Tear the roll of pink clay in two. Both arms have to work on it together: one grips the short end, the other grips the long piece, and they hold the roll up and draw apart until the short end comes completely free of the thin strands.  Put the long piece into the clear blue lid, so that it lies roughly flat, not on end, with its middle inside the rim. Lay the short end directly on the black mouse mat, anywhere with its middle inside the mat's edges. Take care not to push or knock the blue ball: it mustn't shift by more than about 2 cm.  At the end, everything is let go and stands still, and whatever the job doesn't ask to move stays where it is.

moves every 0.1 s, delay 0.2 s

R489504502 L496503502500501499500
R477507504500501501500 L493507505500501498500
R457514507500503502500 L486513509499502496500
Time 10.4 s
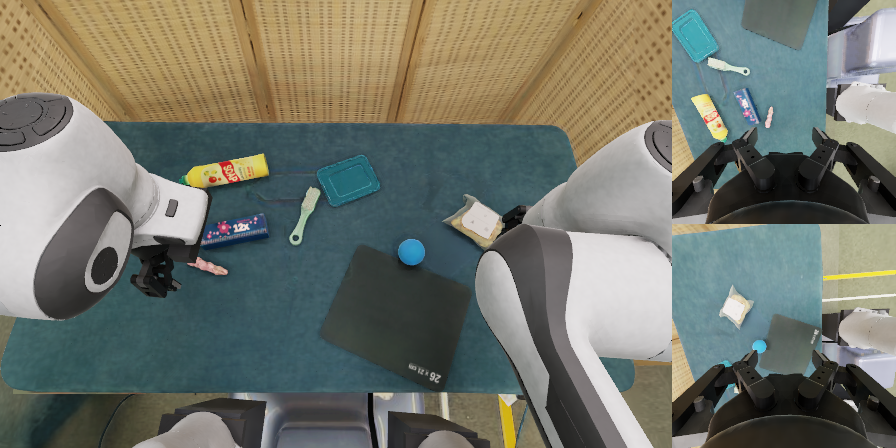C568 R570640286502600499491500400085e559557169 L445643293499600497491496401085e434556178

R441520509501504503500 L481519513499503494500
R427527511500504503495 L475525516499504494495
R419533512500505503495 L472530518499504494495
R416535513499505503494 L471532519499504494494
R415536514499506504500 L471533519499505494500
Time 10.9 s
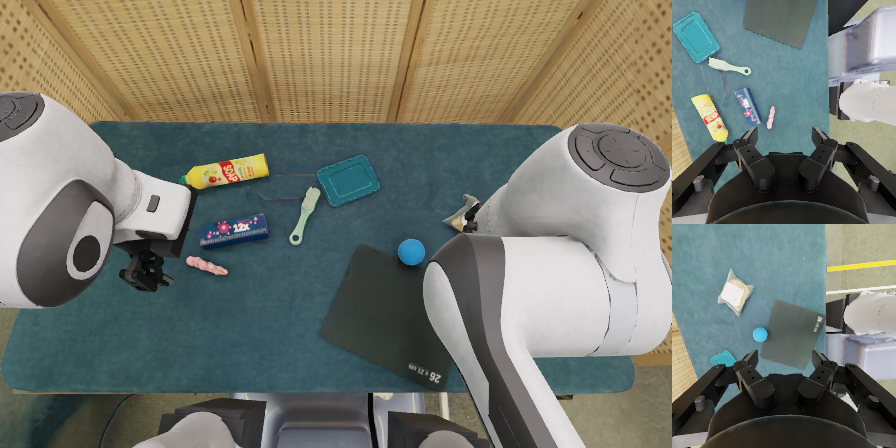C568 R553643289500600501489501401082e559556171 L440646296504600496488497401082e433555182

R415536515499506504500 L471533520499505494500
R414534516498506504500 L471532520499505494500
R412533517498506504500 L472531521498504493500
R410532518498505505500 L473530522498504493500
R409533519498505505495 L474531523499504493494
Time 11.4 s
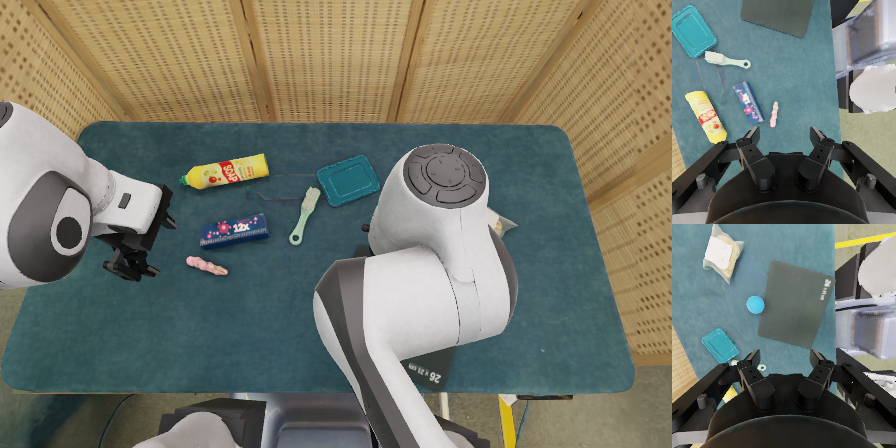C568 R523653293498600503485503401077e557552183 L429657302511599495483497402078e432551193

R409534519497506505495 L475533524499504493494
R409535519497506505494 L476535523499504493494
R409535520497506504500 L477536522498504493500
R409536520497505504500 L478538522498504493500
R408537520497505504500 L480539522499504494500
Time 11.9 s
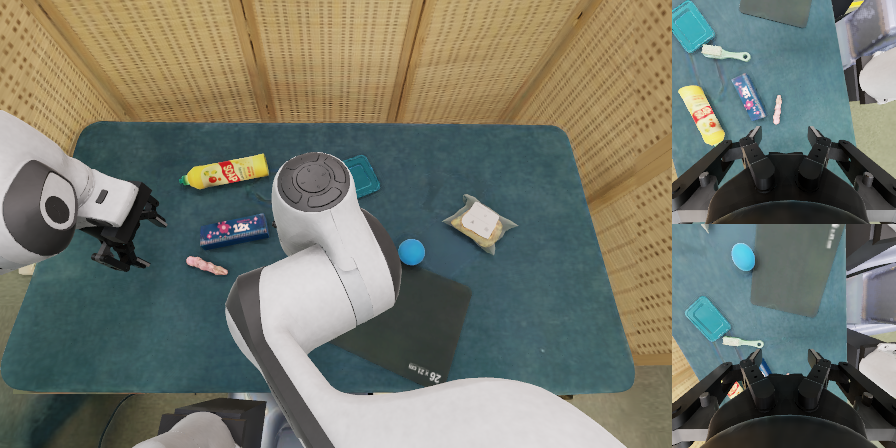C568 R491663297494600505479504402071e552549203 L420667307519598493479497402071e430549209

R408541520497505504500 L482541521499504494500
R409545520497505504500 L484543520499504494500
R411552520497505505495 L488545517499505494495
R414557520497505505495 L490546516499505495495
R426562520498506504495 L494545513499505495494
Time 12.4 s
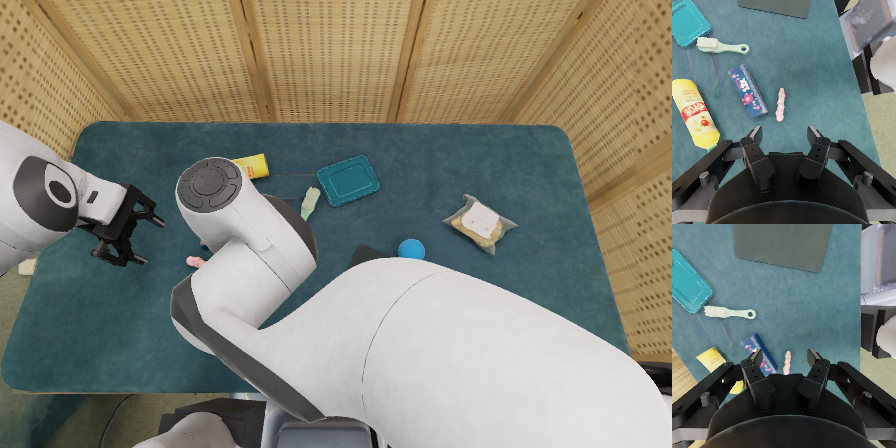C568 R458674302490599506475503403068e543556232 L413681313529595491474498403069e430550228

R436564519499506503500 L498542510499504495500
R452560516499505503500 L500536508499504494500
R463555514500505503500 L501530506500504494500
R475543512500505503500 L501522505500504495500
R483534511501504502500 L501517504500503495500
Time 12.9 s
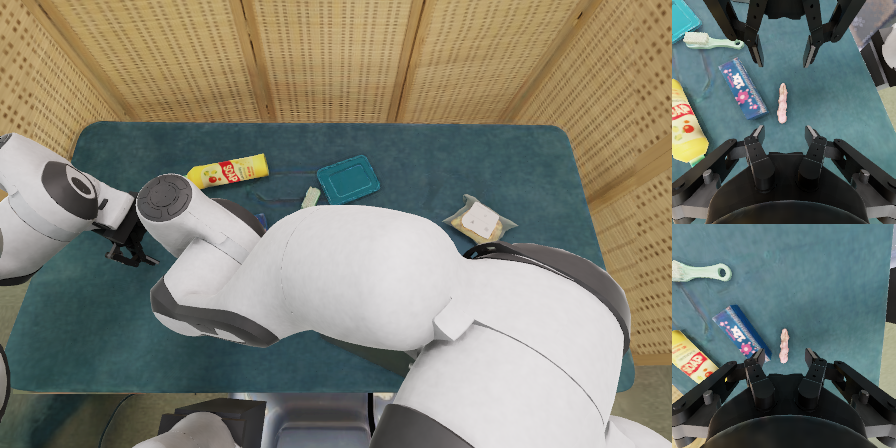C568 R438691306486599504470500405063e533568250 L412693314534593488469499405063e431554243

R489522508501503501500 L501511503500502496500
R492513506 L502506503500501497500
R493508505 L502504502
R494506504 L502502502
R495507503 L502502502
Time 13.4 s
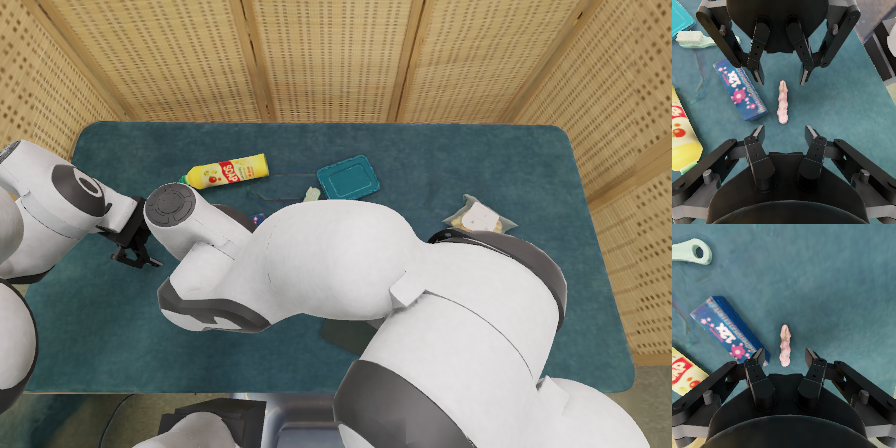C568 R434700308484599504467499406063e528575255 L412697315536592487467499406063e431556249

R496508503 L502502501
R496508502 L502503501
R496506501 L501502501
R497504501 L501502501
R499501501
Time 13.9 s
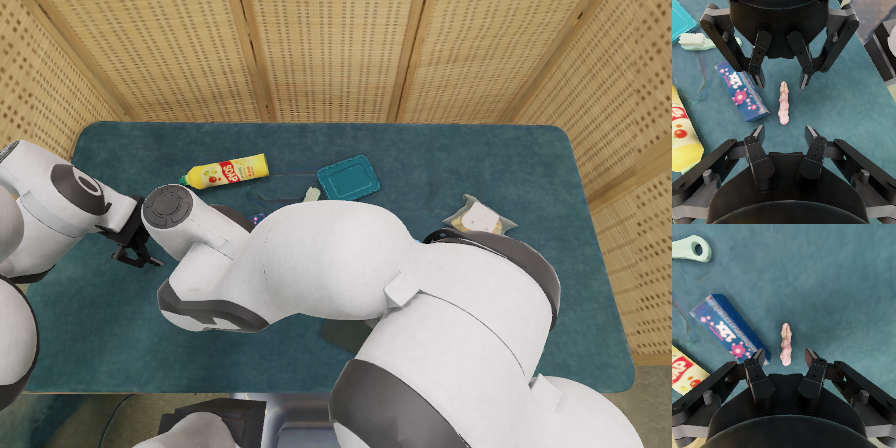C568 R433701308484599505467500406063e527576255 L413698315538592487467500406063e431556249

hold
R501498501
R501498500
hold
hold
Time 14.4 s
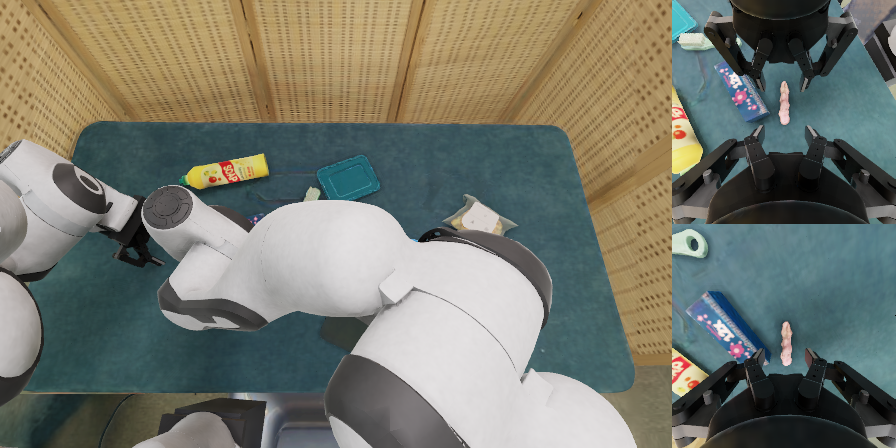C568 R433702309484599505466500406063e527577256 L413698316538591486466500406063e431557250

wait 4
R501504498500500500485
R501509497500500500485
R500516496500500500488
R499524496
R498527496
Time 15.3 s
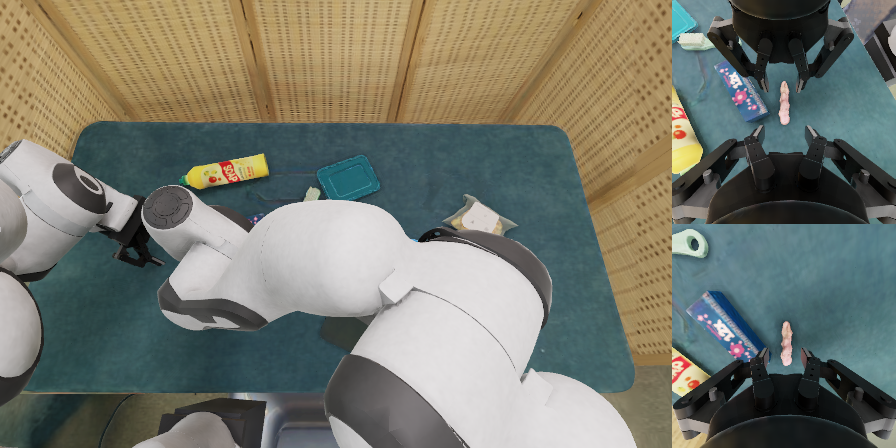C568 R433702309484599506466500406050e526577256 L413698316538591486466500406063e431557250

R497528497
R496524499
R495520501
R495515502
R494512503
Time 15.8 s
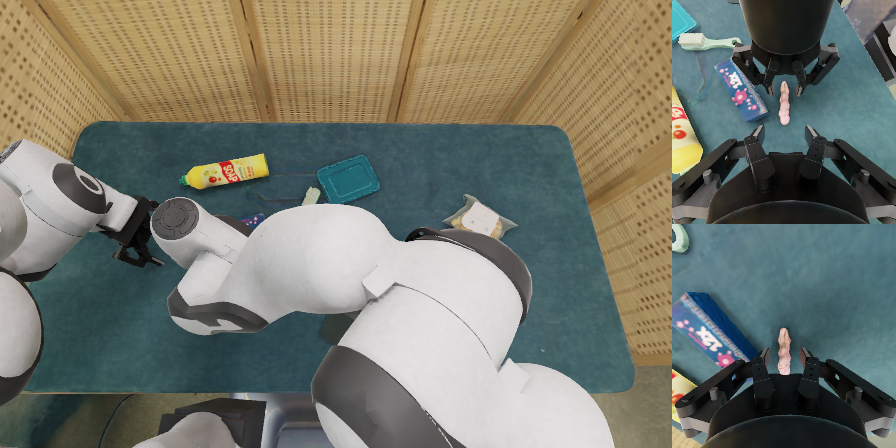C568 R433710307484599505467500406048e524581258 L413698316538591486466500406063e431557250

R494509503
R494508504
R495506503
R495505503
R495505503500500501460
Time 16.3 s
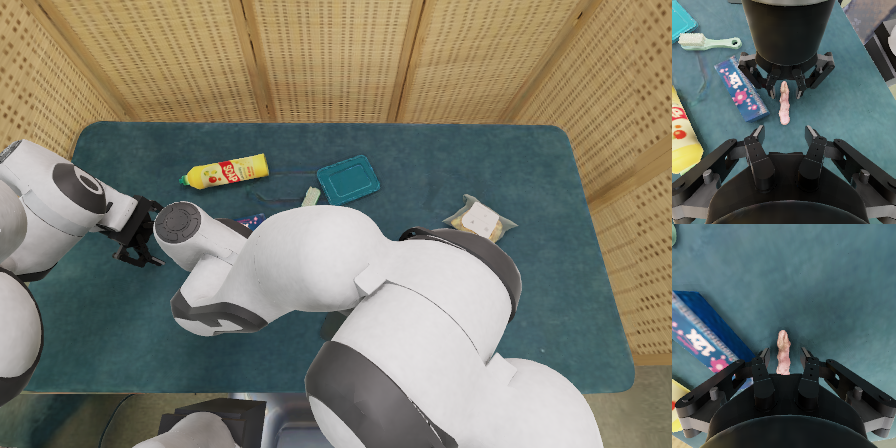C568 R433713307484599505467500406048e523582258 L413698316538591486466500406063e431557250

R496505503500500501460
R496504503500500500460
R497504502500500500464
R498502501500500500473
R499500500500500500482
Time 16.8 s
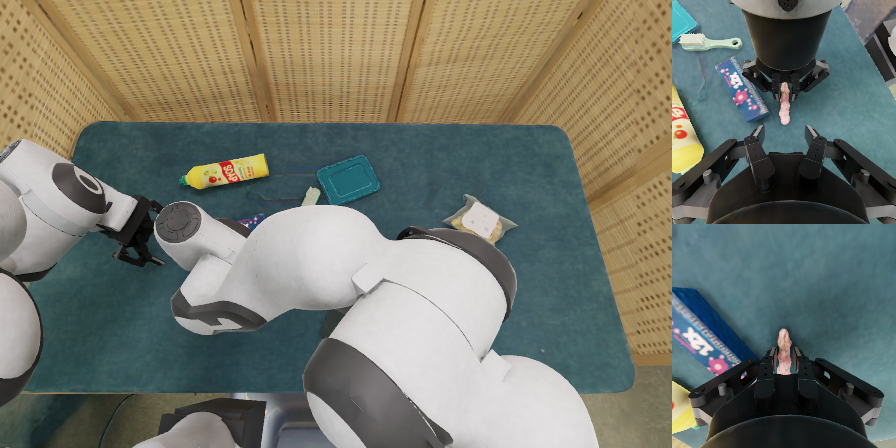C568 R432714308484599505467500406017e522583259 L413698316538591486466500406063e431557250

R500498499500500500485 L501500498
R500496499500500500485 L502501498
R501490499500500500485 L504502496
R501485499 L506503496
R501478499 L509504495
